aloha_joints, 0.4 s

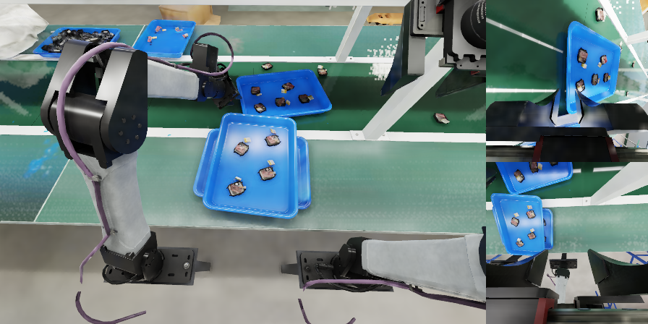R joints -12 84 111 -88 -6 -9, 269 -275 314, 48 0 -88, -3 -100 -2, 87. L joints -14 122 80 3 8 -43, 524 51 58, 71 -33 -62, 16 -79 59, 33. Camera -2 4 525, 49 2 -87, 3 -100 -1
[-0.240, 2.125, 1.401, 0.045, 0.144, -0.745, 0.38, -0.211, 1.474, 1.931, -1.535, -0.106, -0.152, 1.00]

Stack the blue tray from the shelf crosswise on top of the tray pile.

[-0.244, 2.163, 1.439, 0.050, 0.146, -0.735, 0.40, -0.211, 1.474, 1.931, -1.535, -0.106, -0.152, 1.00]
